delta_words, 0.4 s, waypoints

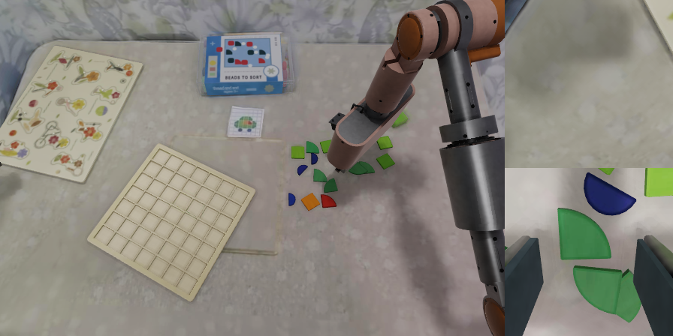R 165 552 276, 0 100 0, 72 0 70, 39. L -491 491 225, -1 100 -1, 76 1 65, 78. Camera 582, -3 91 42, 100 3 0

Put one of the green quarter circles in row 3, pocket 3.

R left 1 down 17 away 1 tipaway 0 close 1 L tipaway 0
